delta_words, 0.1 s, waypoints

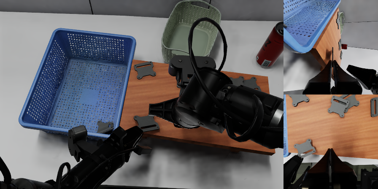R 86 507 229, 2 95 31, 100 0 -6, 0. L -12 547 206, 62 33 71, 22 -95 24, 3. Camera 691, 0 88 48, 100 0 0

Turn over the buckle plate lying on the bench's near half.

R right 0 ccw 1 open 1 L right 10 up 38 away 10 tipaway 16 cw 8 tipleft 18 close 3
